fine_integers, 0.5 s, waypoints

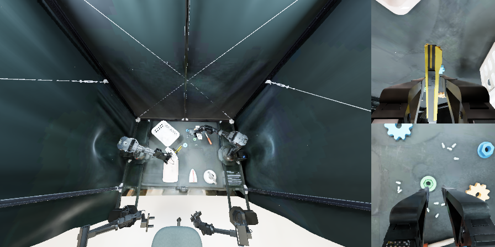R 191 -114 96, -4 36 -93, 99 15 2, 16. L 18 73 107, 41 -40 -82, 70 71 0, 20. Camera -241 1 1259, 45 -1 -89, 1 -100 2
19060,-11375,9630,-18488,-21661,-3749,1602,1800,7319,10708,9700,23699,-3077,2011

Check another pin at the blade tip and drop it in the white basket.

18861,-20328,4407,-17784,-22679,-2880,1634,1800,7319,10708,9692,23708,-3082,0
